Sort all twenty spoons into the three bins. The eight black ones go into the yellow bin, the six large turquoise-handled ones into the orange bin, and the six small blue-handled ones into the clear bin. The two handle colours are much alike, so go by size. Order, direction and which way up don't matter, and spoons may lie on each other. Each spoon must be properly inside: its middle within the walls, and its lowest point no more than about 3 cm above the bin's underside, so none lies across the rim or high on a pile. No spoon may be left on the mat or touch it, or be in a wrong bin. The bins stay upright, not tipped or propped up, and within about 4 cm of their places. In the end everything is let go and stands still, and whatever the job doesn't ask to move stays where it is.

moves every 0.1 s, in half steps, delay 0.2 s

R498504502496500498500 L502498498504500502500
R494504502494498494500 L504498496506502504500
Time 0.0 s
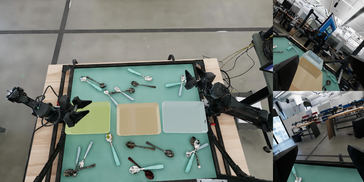C566 R585696370454497589584531545080 L453690312596486523510438422080

R484520505477494483490 L513498483521506519494
R475538509462492472490 L522498471534510532494
R473560509442496467484 L530498458550516543490
R475574509430500462490 L539502450557522549493
R488582501420508463485 L541510444561528554490
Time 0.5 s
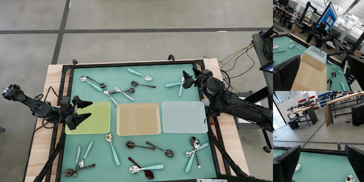C566 R581703372453527584587527541066 L457689307599501516515459410073

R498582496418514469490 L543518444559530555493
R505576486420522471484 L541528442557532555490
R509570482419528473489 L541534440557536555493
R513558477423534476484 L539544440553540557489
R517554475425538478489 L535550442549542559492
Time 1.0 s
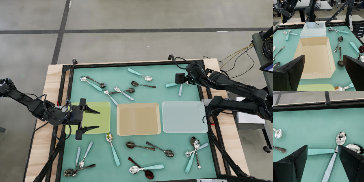C566 R580722371476583551597520513045 L466694294591540502498509400060

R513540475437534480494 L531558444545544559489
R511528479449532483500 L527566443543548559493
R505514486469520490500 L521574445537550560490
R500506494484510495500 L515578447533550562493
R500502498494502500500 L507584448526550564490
